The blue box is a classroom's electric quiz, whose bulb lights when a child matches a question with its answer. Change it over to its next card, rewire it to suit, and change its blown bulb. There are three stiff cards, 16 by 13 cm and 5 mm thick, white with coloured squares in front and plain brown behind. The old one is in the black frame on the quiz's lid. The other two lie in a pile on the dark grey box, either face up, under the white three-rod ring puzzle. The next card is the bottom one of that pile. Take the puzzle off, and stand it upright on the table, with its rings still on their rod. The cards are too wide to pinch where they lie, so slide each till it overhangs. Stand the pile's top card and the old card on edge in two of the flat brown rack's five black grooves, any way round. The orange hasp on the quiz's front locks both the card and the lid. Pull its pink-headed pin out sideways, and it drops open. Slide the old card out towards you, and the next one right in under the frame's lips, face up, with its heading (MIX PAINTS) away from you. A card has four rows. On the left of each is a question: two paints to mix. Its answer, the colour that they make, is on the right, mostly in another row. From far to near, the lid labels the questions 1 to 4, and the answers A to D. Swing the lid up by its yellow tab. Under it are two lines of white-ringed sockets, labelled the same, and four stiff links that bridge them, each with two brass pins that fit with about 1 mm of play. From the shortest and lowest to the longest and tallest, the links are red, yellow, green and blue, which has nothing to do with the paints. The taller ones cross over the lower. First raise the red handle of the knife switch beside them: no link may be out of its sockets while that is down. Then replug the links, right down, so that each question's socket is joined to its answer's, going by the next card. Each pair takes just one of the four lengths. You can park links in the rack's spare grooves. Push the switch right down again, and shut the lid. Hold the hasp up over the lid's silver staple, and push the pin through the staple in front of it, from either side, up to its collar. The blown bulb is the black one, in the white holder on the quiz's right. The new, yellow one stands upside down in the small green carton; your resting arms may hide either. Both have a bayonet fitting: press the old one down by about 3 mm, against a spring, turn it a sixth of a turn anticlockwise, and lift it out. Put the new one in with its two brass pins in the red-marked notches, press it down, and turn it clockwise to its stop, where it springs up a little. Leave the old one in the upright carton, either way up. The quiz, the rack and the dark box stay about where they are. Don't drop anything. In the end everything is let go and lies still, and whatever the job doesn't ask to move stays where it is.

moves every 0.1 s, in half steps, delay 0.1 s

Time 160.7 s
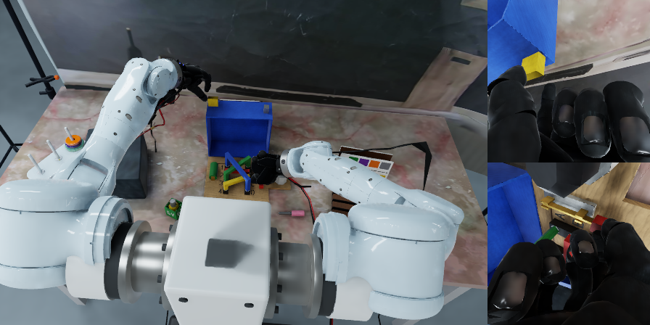C550 R520719410500600501586501448000e593643332 L474670459558582499502500600034e419647352

R504504501
R504504501
R504504501
R504504501
R504504501
R504504501
R504506501
R504504501
R504504501
R504504501
R504504501
R504484501 L509514501
R504462501 L517526501
R511430503501510502514 L524538496
R516410503500518506507 L525542494
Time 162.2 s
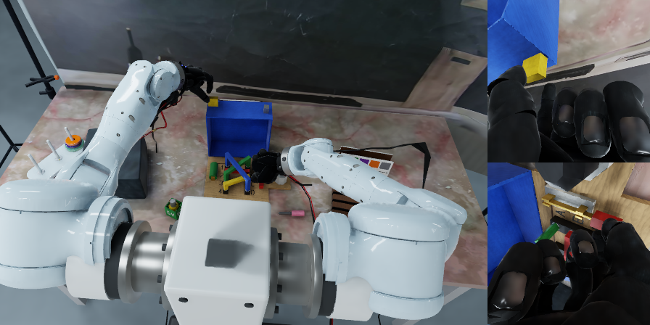C550 R521715409499600499585500447000e595642331 L477672459558582499502500600034e420648352

R537426484492542515515 L515524474
R553450470488566523511 L505502456503500501500
R569506448488578521521 L498490448
R567542434488580521516 L499492446
R572568416485576524509 L497494434503498501500
